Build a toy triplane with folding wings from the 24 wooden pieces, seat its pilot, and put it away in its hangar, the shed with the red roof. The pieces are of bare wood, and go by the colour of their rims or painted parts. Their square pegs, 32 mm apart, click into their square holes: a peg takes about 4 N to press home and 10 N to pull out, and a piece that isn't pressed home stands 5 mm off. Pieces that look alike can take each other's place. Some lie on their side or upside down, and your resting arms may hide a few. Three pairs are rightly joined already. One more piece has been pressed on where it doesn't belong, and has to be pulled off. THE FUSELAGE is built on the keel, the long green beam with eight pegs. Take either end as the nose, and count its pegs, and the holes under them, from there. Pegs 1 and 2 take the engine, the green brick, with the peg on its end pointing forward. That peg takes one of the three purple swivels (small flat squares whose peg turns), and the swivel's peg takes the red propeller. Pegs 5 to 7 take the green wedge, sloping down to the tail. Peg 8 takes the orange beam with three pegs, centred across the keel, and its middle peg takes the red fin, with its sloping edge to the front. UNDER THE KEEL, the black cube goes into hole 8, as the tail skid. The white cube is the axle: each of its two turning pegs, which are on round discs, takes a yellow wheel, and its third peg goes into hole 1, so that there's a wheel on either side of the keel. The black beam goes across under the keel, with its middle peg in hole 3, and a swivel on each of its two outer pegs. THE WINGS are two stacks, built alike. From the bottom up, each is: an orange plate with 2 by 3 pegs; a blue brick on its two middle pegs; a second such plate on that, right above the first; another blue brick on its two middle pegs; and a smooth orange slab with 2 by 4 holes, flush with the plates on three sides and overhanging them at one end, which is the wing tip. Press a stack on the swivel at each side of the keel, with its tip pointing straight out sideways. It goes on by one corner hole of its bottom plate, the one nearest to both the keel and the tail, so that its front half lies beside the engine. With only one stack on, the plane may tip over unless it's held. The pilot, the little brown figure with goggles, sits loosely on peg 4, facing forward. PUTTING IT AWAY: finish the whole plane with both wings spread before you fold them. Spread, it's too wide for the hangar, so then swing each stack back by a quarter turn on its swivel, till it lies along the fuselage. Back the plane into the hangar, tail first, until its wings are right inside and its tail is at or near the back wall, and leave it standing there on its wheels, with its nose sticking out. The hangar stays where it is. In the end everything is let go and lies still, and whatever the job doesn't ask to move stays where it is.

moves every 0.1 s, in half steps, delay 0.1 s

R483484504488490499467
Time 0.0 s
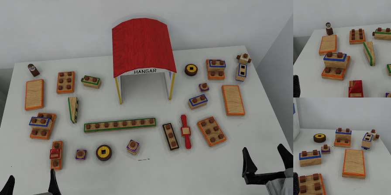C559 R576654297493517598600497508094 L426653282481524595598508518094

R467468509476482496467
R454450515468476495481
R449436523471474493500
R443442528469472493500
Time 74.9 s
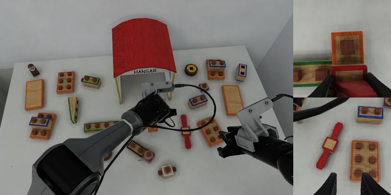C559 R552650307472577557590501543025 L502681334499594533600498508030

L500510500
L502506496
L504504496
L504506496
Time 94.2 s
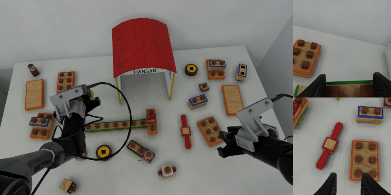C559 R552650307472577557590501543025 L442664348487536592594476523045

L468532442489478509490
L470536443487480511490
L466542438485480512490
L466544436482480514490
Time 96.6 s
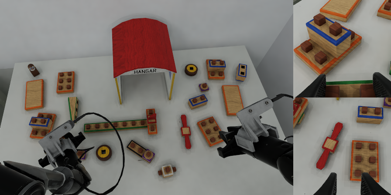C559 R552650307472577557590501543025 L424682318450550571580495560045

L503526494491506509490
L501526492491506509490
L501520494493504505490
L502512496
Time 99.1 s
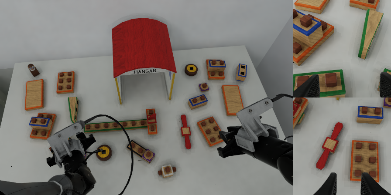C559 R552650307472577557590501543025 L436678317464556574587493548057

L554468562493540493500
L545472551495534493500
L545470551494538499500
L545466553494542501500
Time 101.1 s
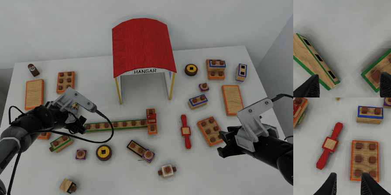C559 R552650307472577557590501543025 L439677332514588545580517443057

L460514441465532508500
L464510442465528506500
L471508447470522503500
L479504452474518499500
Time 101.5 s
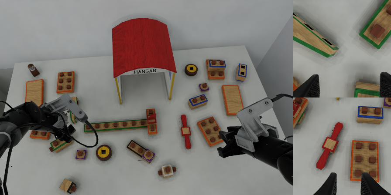C559 R552650307472577557590501543025 L431680326512595529568513428057

L487502454476514496500
L492498459478510496500
L498496464481508494500
L500496466481506494500
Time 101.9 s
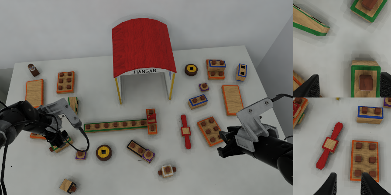C559 R552650307472577557590501543025 L427682321511597520562509422057

L500496466481506494500
L500496464481504494500
L500496464483504492500
L504494466485504492500
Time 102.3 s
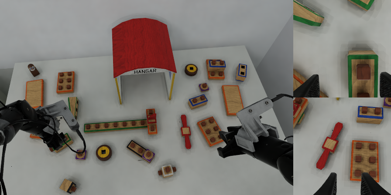C559 R552650307472577557590501543025 L425683319511598516559506420057

L509494471487502493500
L513492473487502491500
L513492475487500491500
L513492475487500491500
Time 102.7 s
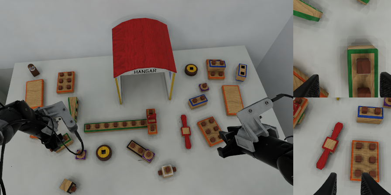C559 R552650307472577557590501543025 L424683319510598515558506419057

L512492477487498491500
L512494479489498491500
L510494485493500493500
L507496489494500495500
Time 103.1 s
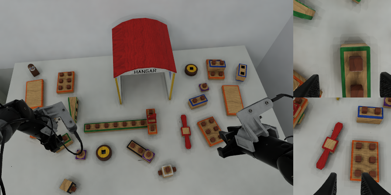C559 R552650307472577557590501543025 L424682317513599511558502419057

L505496494
L502498498
hold
hold
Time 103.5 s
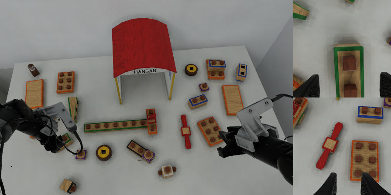C559 R552650307472577557590501543025 L425682316514599509558499419057

hold
L504518500
L508534501
L508538501
L510542499
L510540499
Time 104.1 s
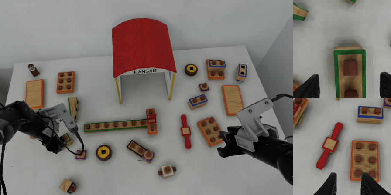C559 R552650307472577557590501543025 L425685316514599509559499419057

L510536501
L508534499
L508530499
L506524497
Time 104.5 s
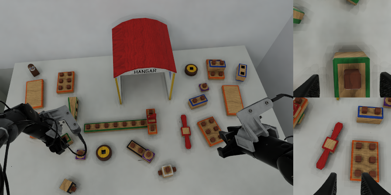C559 R552650307472577557590501543025 L426689317514599509559499419057

L506524497
L506524497
L506526497
L507520495
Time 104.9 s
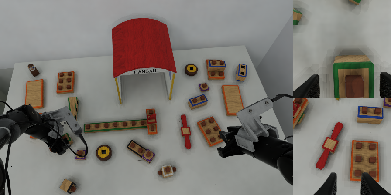C559 R552650307472577557590501543025 L426691317514598510559499419057

L507516495
L507512495
L507510495
L505510492
L505510492
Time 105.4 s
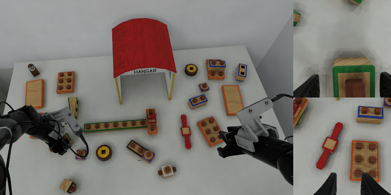C559 R552650307472577557590501543025 L427692317514598510559499419057

L505510494
L502506496
hold
hold
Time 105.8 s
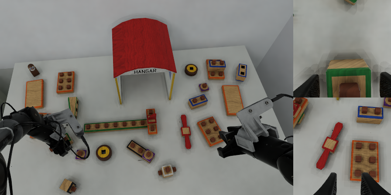C559 R552650307472577557590501543025 L427694317514599509558499419057

hold
L500500500502500500460
L500500500502500500460
L500500500500500500460
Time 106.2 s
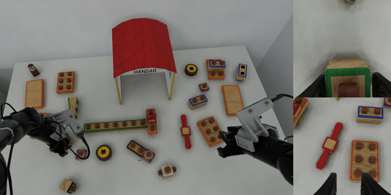C559 R552650307472577557590501543025 L427694316514599509558499419037

L500498502500498500469
L500498502500498500469
L500498502500500500469
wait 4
L503474506502502500490
L505450511504506500490
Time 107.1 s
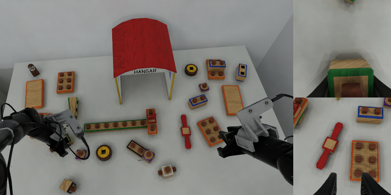C559 R552650307472577557590501543025 L427694316514599509558499419031

L515434526506514501490
L524428539510520503490
L537436548512528503490
L547444551512534503490
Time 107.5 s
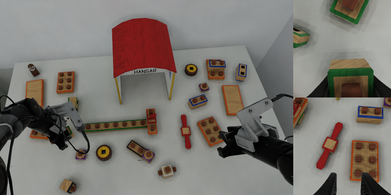C559 R552650307472577557590501543025 L430685322515598511552502415031

L535462534508526503490
L539474528504530502490
L547486527500532502490
L538490520500526502490
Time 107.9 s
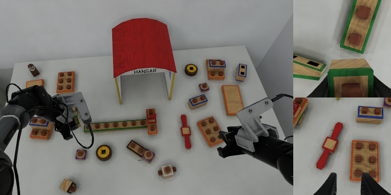C559 R552650307472577557590501543025 L437679328516598513538506408031

L539496514498526502490
L537502508496526502490
L540504506496526502490
L526500503498518502490
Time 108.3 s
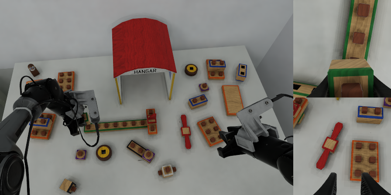C559 R552650307472577557590501543025 L444680331518598509525504403031

L520502500498516502490
L516502500496514502490
L518504498496514502490
L516504498496512502490
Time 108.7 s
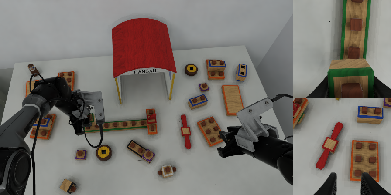C559 R552650307472577557590501543025 L448681331518598505517502401031

L515502495496512502490
L514502497496512502490
L515500495496512502490
L510498497498510502490
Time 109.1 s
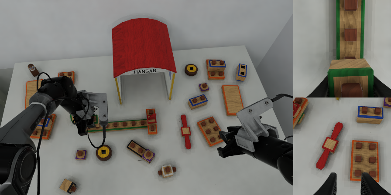C559 R552650307472577557590501543025 L451683331517598502511500401031

L506496497500506500490
L500494498
L498494498
L498494498
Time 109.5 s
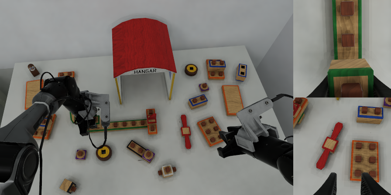C559 R552650307472577557590501543025 L452684330517598501509499400031

L500494498
L500494498
L498494498
L500494498
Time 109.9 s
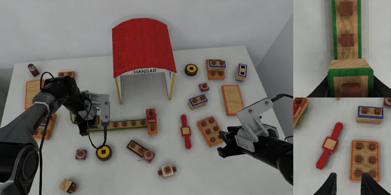C559 R552650307472577557590501543025 L452684330517598501508499400031

L500494500
L500496500
L500498500
L500498500
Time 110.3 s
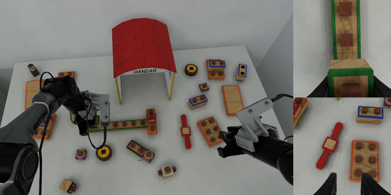C559 R552650307472577557590501543025 L452683330517598501508499400031

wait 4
L498504498498502502490
L498508498
L500514498
L500520500
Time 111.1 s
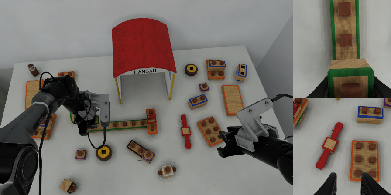C559 R552650307472577557590501543025 L452683330517598500508499400031

L500520500
L500518500
L500516500
L500514500
L500514500
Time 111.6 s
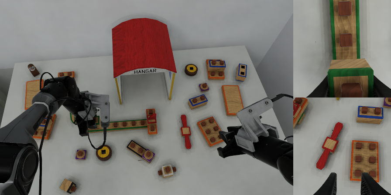C559 R552650307472577557590501543025 L452684330517599500508499400031

L500512500
L500508500
hold
hold
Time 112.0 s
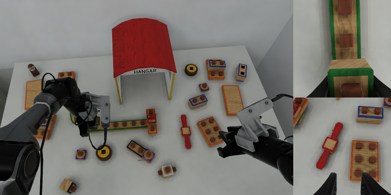C559 R552650307472577557590501543025 L452685330517599500507498400031

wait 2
L500504500
L500508500
L498510500
L498508500
L500506500
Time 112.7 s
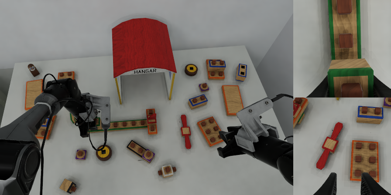C559 R552650307472577557590501543025 L452686330517599500507499400031

L500506502
L500506502
L500506500
L500506500
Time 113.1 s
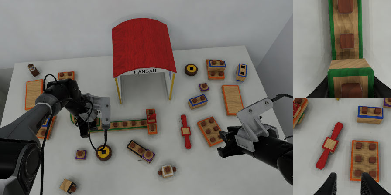C559 R552650307472577557590501543025 L452687330516599500507499400031

hold
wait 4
L500502498
L498508496
L499512494498498500490
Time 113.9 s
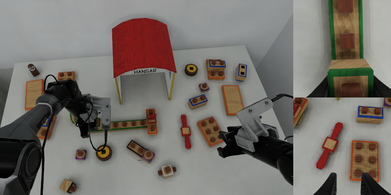C559 R552650307472577557590501543025 L452688330516599500507499400031

L499516492496500500490
L499516492
L497522490494500499490
L497526488492500499490
L497528486492500501490
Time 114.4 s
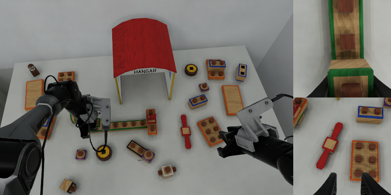C559 R552650307472577557590501543025 L452689330517599500507499400031

L496532483490500501490
L496536479488500501490
L496536479488500501490
L494538477488500501490
L495542475488500503490
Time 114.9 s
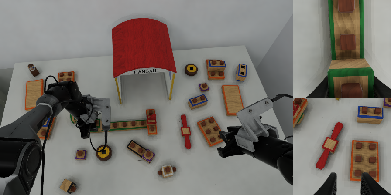C559 R552650307472577557590501543025 L452689330517599500507499400031

L495540475488500503490
L493542471486500503490
L493546467484502502490
L493544469484502502490
L492548465481500504490
L492554461481502504490
L492554461481502504490
L490556459479502504490
L500500500500500500490
hold
L498508496
L498508496
R486514515486506501536 L498508496
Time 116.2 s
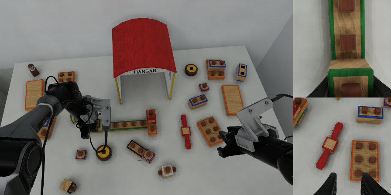C559 R552650307472577557590501543025 L452690330517599500507499400031

R473528529472512501536 L498508496
R462542540464520500522 L498508496
R458554540460522498500 L498508496
R458560536462524494500 L498508496
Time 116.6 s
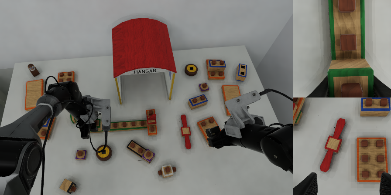C559 R547655312475585547593507535060 L452690330517599500507499400031

R460564534465524492500 L498508496
R474546519475516491500 L498508496
R476548514477516490500 L498508496
R477548510479516490500 L498508496
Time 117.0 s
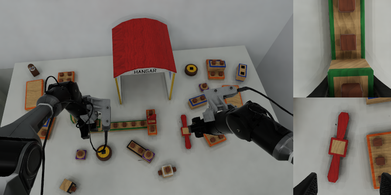C559 R540665319483593534597510522060 L452690330517599500507499400031

R479548510479516490500 L498508496
R485542505481514488500 L498508496
R492534499485512488500 L498508496
R496524496489510489500 L498508496
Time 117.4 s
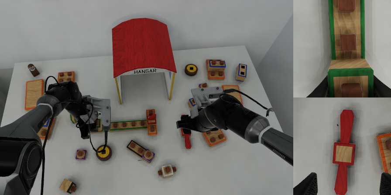C559 R535674322489596525599508512060 L452690330517599500507499400031

R501518492491508491500 L498508496
R503510492493504491500 L498508496
R505506490493504491500 L498508496
R505504490493504491500 L498508496
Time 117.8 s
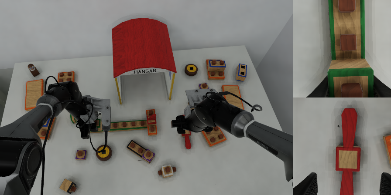C559 R533679323493597521600506507060 L452690330517599500507499400031

R505504488493504491500 L498508496
R507502489493502491500 L498508496
R509498487495502491500 L498508496
R511492487497500492500 L499508494
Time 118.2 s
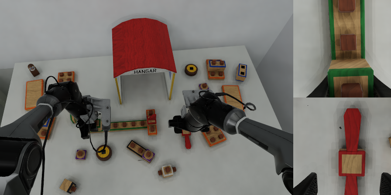C559 R532682324495598519600504505060 L452690330517599500507499400031

R514488485497500494500 L499508494
R514486485497500494500 L499508494
R514486485497498494500 L499508494
R514486483497498494500 L499508494
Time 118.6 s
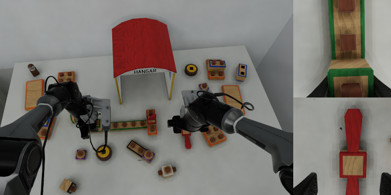C559 R532683324496598518600503504060 L452690330517599500507499400031

R511486487 L499508494
R507486493 L499508494
R504490496 L499508494
R502496498 L499508494
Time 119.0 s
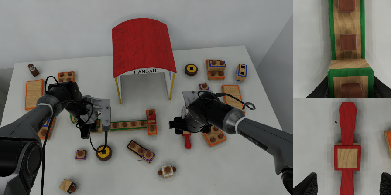C559 R533681322498599517600501505060 L452690330517599500507499400031

L499508494
L499508494
L499508494
R500520502 L499508494
R499536506 L499508494
R499540508 L499508494
R499546508 L499508494
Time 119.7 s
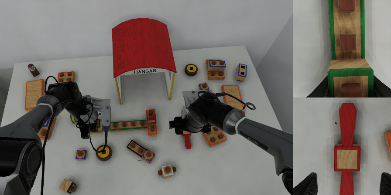C559 R533682323498598517600501505060 L452690330517599500507499400031

R499544506 L499508494
R499540506 L499508494
R502536504 L499508494
R502534504 L499508494
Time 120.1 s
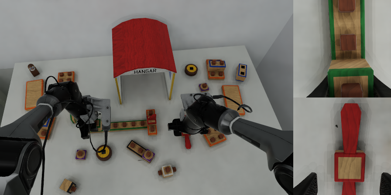C559 R532687323498598517600501506060 L452690330517599500507499400031

R504526502 L499508494
R504526504 L499508494
R504528504 L499508494
R504528504 L499508494
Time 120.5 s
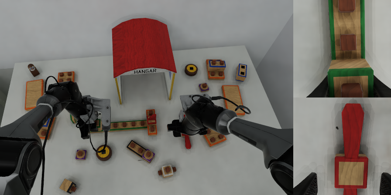C559 R532690324498598517600501506060 L452690330517599500507499400031

R504524502 L499508494
R504518502 L499508494
R506514501 L499508494
R506514501 L499508494
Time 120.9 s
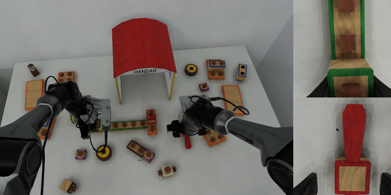C559 R532691324498598517600501506060 L452690330517599500507499400031

R506512501 L499508494
R504512500 L499508494
R504510500 L499508494
R502508500 L499508494
R502504500 L499508494
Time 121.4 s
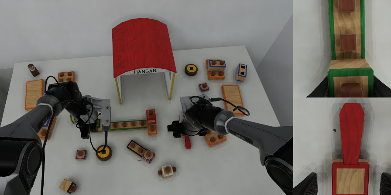C559 R533693324498599517600501506060 L452690330517599500507499400031

L499508494
L499508494
L499508494
R500500500502500502460 L499508494
R500500500502500502460 L499508494
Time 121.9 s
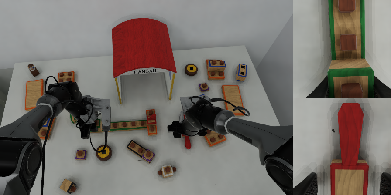C559 R533693324498599517600501506054 L452690330517599500507499400031

R498498500500500500460 L499508494
R498496502500500500469 L499508494
R498496500500500500470 L499508494
R498496500500500500470 L499508494
